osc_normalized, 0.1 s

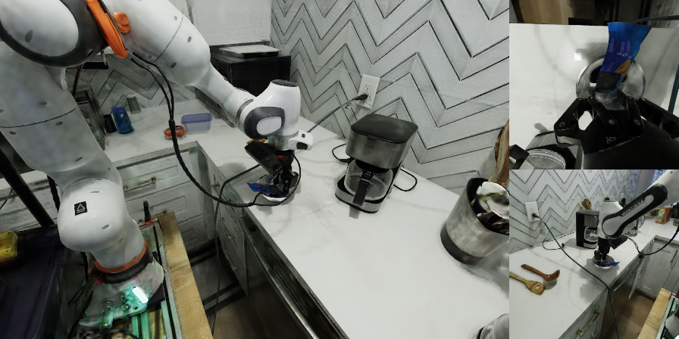R 492 2 26, 2 0 -100, -4 100 0, 54. Camera 147 -484 516, 37 73 -58, 89 -46 -2

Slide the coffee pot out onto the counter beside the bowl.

[0.011, -0.005, 0.100, 0.008, -0.026, 0.014, -0.23]
